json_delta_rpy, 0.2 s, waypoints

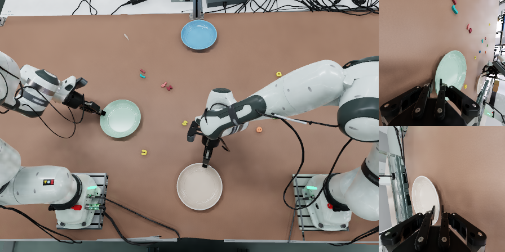R 114 -22 34, -63 16 -76, 74 -19 -65, 21. L 362 475 33, -18 -63 -75, -21 -72 66, 22. Camera -50 22 1040, 32 3 -95, 0 -100 -3

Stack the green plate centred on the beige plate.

{"right": {"position": {"x": 26.3, "y": -8.8, "z": 37.2}, "rotation": {"roll": -0.2, "pitch": -0.3, "yaw": 0.0}}, "left": {"position": {"x": 0.9, "y": -1.0, "z": -10.0}, "rotation": {"roll": 0.6, "pitch": 0.2, "yaw": -0.4}, "grip": 0.00}}
